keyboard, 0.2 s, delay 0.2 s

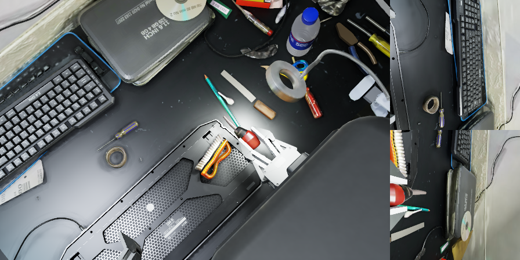R 116 793 158, -63 33 71, 73 -6 68, 29. L -189 759 -56, -44 57 69, 83 -2 55, 107. Camera 879, 0 98 22, 100 0 0

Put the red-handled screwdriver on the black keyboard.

R> a35 f2 s27 k1 q12 l2 x14
